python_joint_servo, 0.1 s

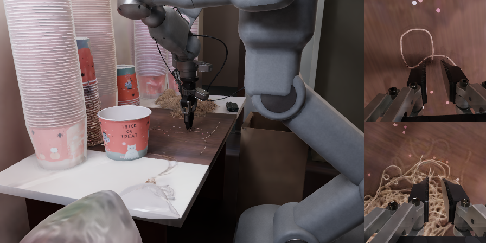R joints -113 -57 29 100 44 25 -32, 358 -277 91, -14 28 -95, 88 47 0, 18. L joints 156 90 -94 -97 8 -1 65, 288 -101 20, 0 0 -100, 17 99 0, 17. Camera -46 1098 428, 27 -91 -30, -96 -29 0
right.servo_j([-1.978, -1.002, 0.513, 1.742, 0.771, 0.445, -0.566])
right.gripper.move(0.018)
left.servo_j([2.731, 1.563, -1.633, -1.694, 0.141, -0.017, 1.143])
left.gripper.move(0.017)

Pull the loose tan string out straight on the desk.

left.servo_j([2.744, 1.559, -1.637, -1.709, 0.146, 0.000, 1.147])
left.gripper.move(0.018)
